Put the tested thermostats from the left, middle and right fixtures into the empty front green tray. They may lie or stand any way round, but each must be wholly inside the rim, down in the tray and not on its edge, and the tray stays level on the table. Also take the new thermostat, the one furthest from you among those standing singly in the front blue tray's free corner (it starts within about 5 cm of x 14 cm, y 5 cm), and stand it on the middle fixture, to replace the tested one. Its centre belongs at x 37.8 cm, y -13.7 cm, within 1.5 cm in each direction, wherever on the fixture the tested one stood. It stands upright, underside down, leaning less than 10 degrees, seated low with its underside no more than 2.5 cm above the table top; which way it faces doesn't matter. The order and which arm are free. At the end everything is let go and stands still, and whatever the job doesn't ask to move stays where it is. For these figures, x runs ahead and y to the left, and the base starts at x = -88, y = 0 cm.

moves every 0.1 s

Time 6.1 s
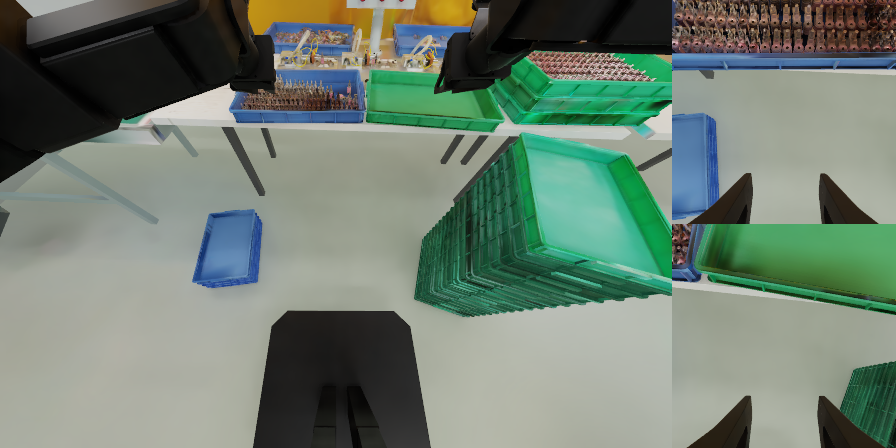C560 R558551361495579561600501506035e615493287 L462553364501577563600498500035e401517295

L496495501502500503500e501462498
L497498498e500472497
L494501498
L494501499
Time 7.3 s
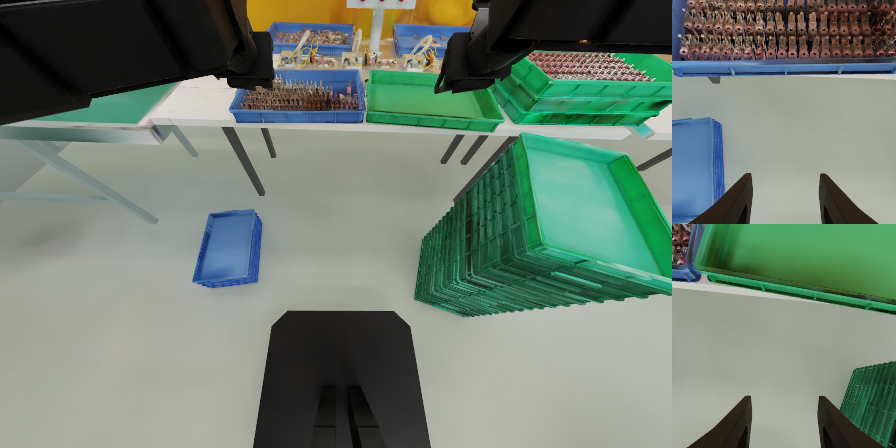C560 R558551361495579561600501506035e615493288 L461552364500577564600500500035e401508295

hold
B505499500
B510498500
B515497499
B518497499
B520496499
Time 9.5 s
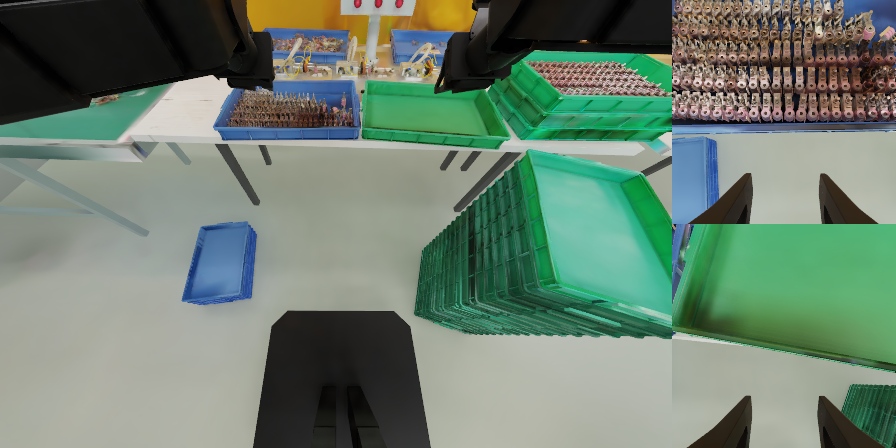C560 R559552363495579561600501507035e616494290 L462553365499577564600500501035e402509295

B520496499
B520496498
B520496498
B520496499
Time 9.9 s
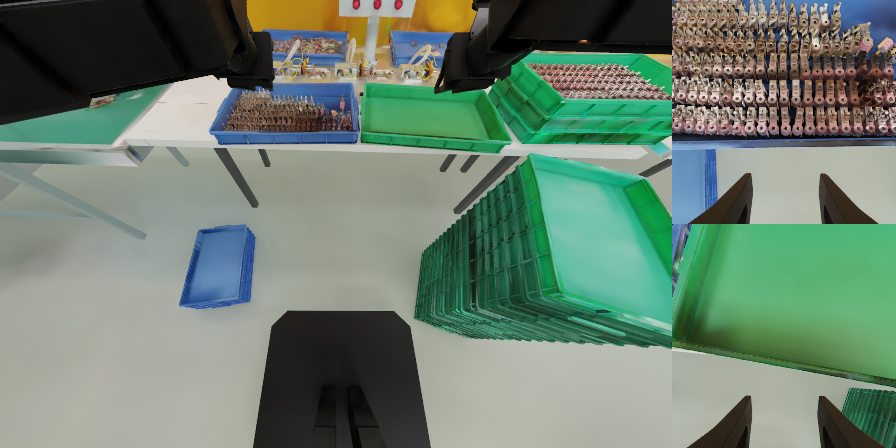C560 R558551362495579561600501506035e614493288 L461552365500577564600500500035e401508295

B520496499
B520496499
B520496499
B520496499
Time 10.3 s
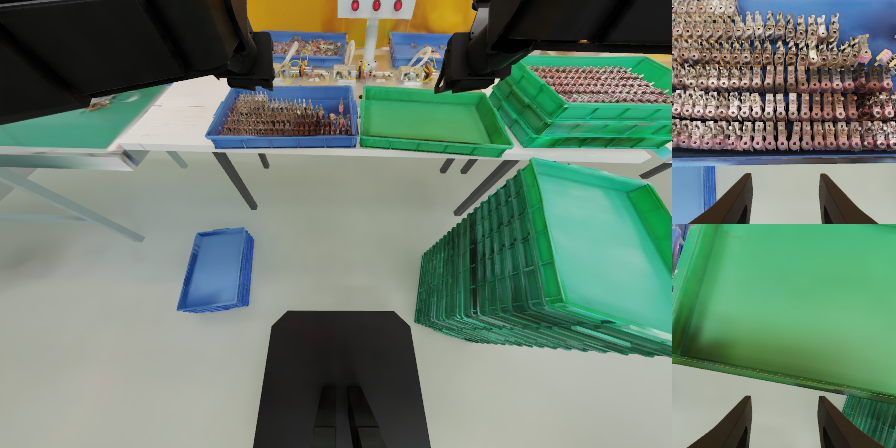C560 R557553366495579561600501507035e614494293 L460553369500577564600500500035e400509299

B520496499
B520496498
B520496498
B520496499
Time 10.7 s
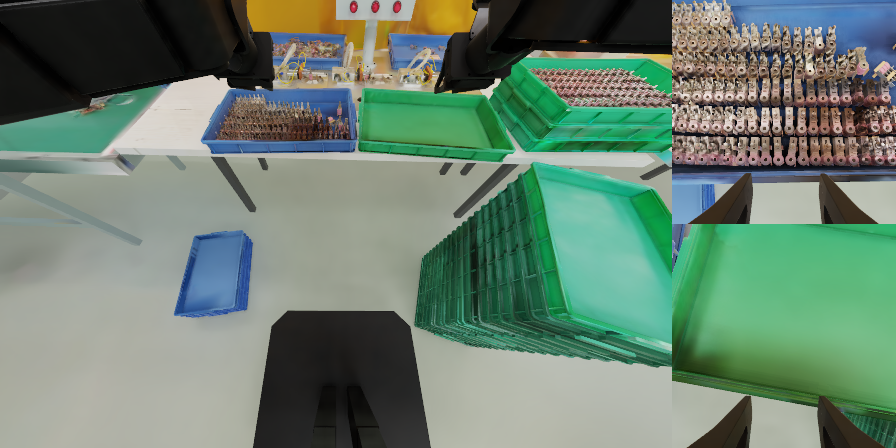C560 R563553364495579561600501506035e619495290 L465554367500577564600500500035e406510297

B520496499
B520496499
B520495499
B520495498
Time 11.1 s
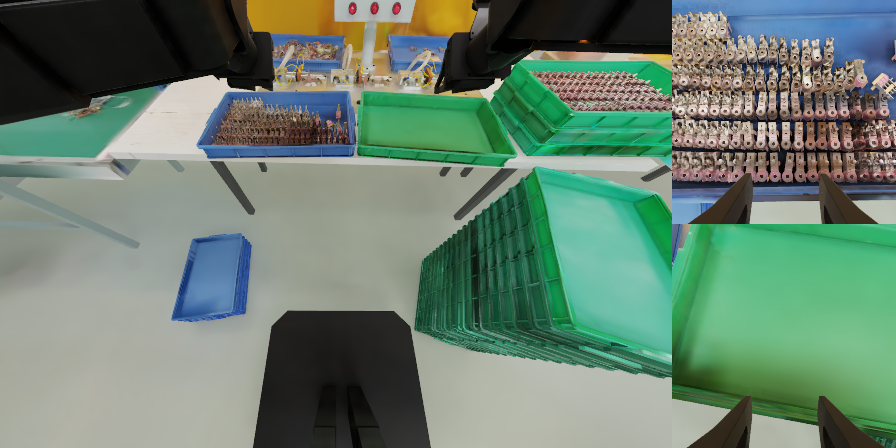C560 R557550359495579561600501507035e614492285 L459551361499577564600500500035e400507291

B520495498
B520496499
B520496499
B520496499
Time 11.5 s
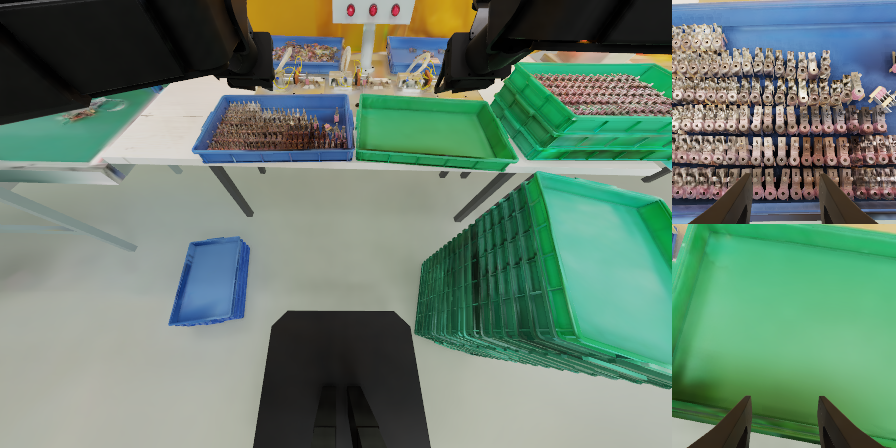C560 R561553364496579561600501506035e617495290 L463554367500577564600500500035e403510298

B520496499
B520496498
B520496498
B520496499
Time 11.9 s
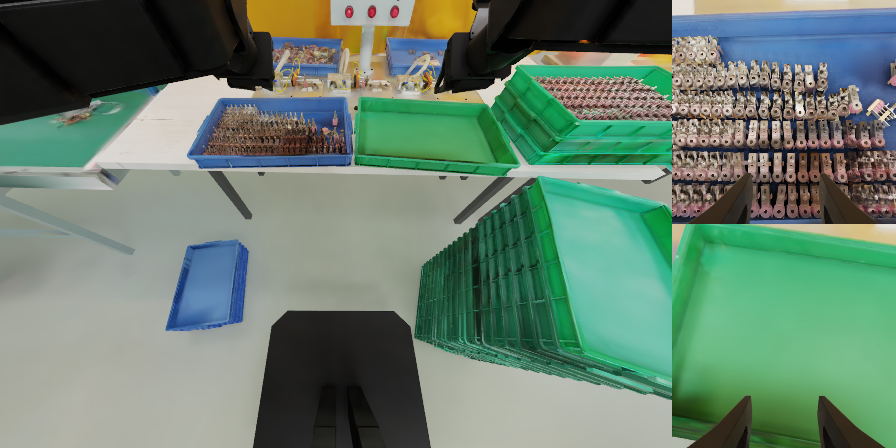C561 R556552366493579561600501509035e615494294 L459553366498577564600500503035e402509294

B520496499
B520496499
B520496499
B520496499
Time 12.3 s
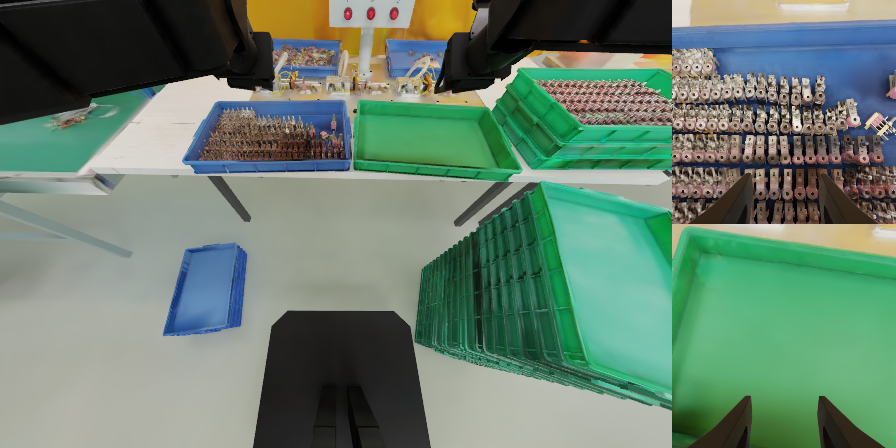C560 R559548365496579561600501505035e615490290 L462549368500577564600500499035e402505299

B520496498
B520496498
B520496499
B520496499
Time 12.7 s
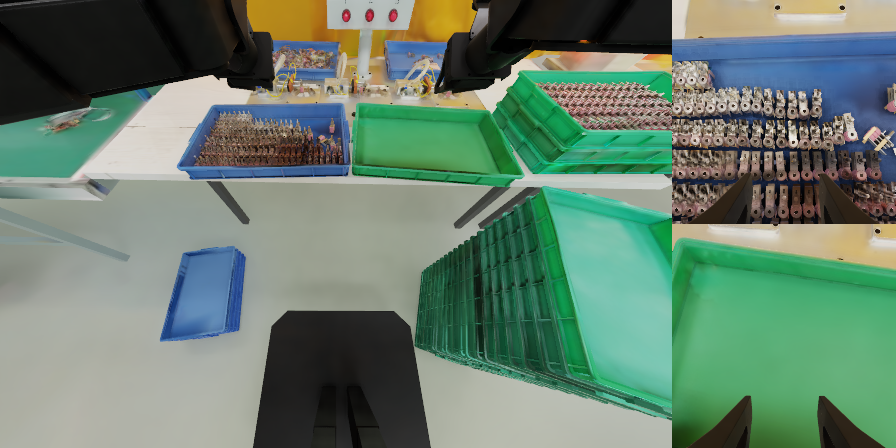C560 R559552361496579561600501506035e615494287 L462552364500577564600500500035e401508295

B520495499
B520495499
B520495499
B520496498
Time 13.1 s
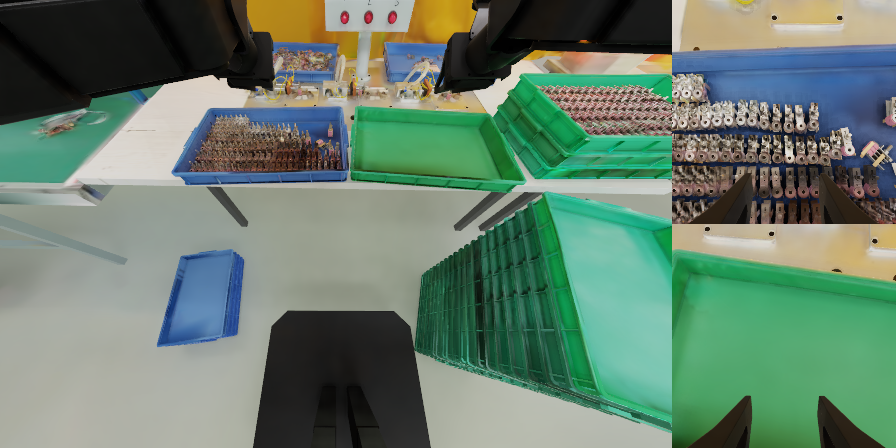C560 R558552365495579561600501506035e614493291 L461552368500577564600500500035e401508299

B520496498
B520496499
B520496499
B520496499
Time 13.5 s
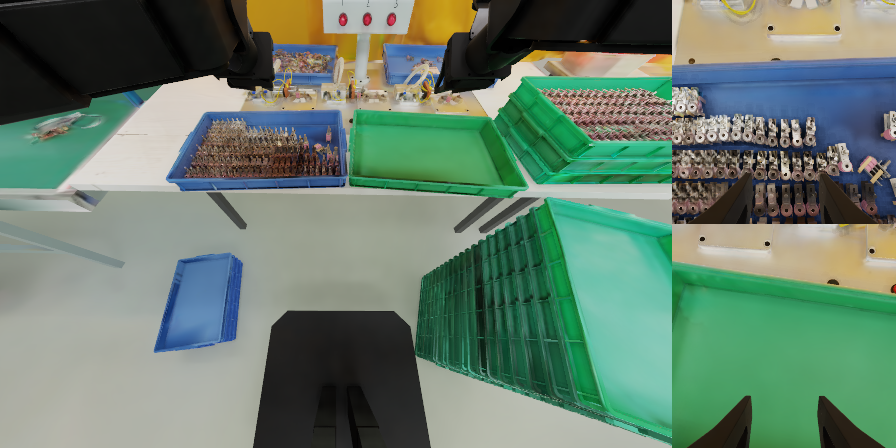C560 R557551363495579561600501506035e614493289 L460551366500577564600500500035e400507296

B520496499
B520496498
B520496498
B520496499
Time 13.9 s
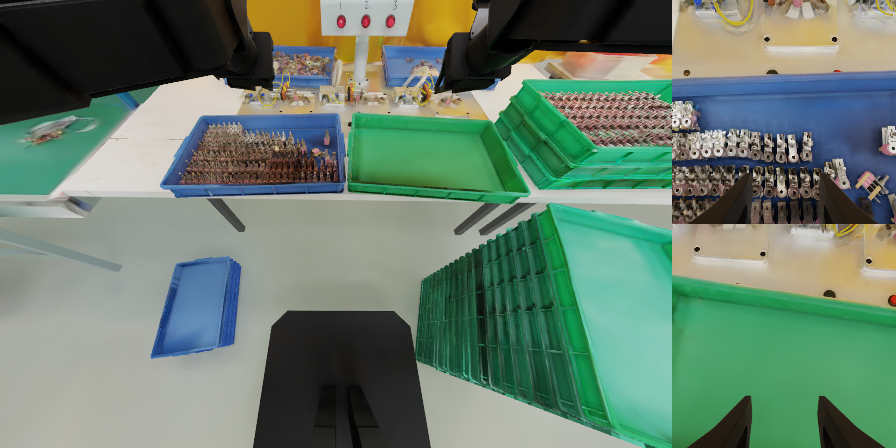C560 R563554364494579561600501508035e620496291 L466555366499577564600500502035e407511295

B520496499
B520496499
B520496499
B520496499
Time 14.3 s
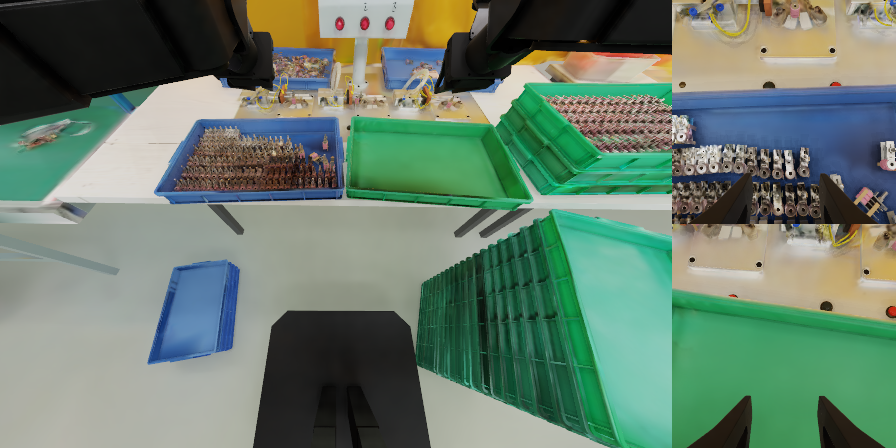C560 R558550362496579561600501506035e614492288 L461551365500577564600500499035e401507296

B520496498
B520496498
B520496499
B520496499
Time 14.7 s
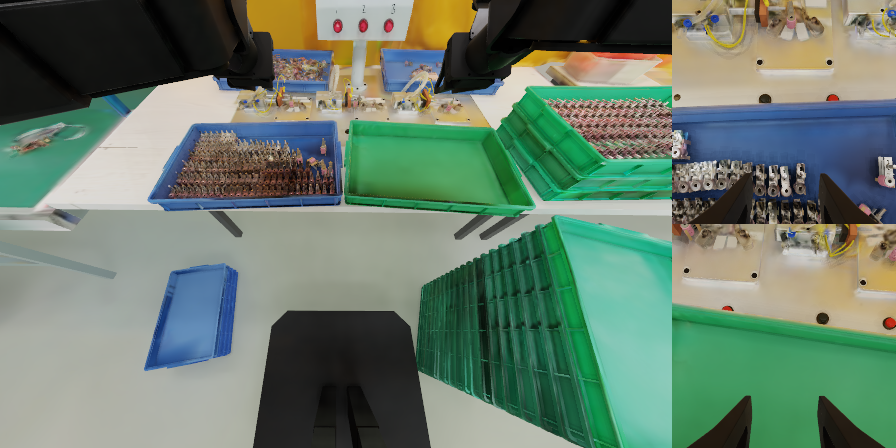C561 R559551364496579561600501506035e616493290 L462551367500577564600500500035e402507297

B520496499
B520495499
B520495499
B520495499
